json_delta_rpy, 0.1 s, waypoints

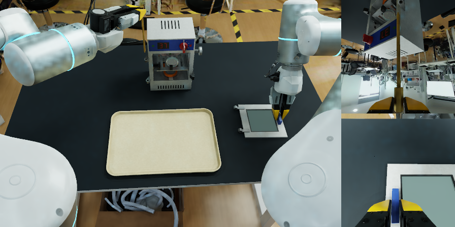R 706 -402 22, -51 0 -86, 1 100 -1, 11. L 847 86 377, 75 -62 -24, 64 77 -1, 13. Camera 76 26 857, 62 -3 -79, -4 -100 1

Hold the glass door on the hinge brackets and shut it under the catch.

{"right": {"position": {"x": 0.4, "y": 0.5, "z": 26.9}, "rotation": {"roll": 0.4, "pitch": -0.4, "yaw": 0.2}, "grip": 0.00}, "left": {"position": {"x": 0.8, "y": 0.0, "z": 0.6}, "rotation": {"roll": 0.0, "pitch": 0.2, "yaw": 0.6}, "grip": 0.00}}
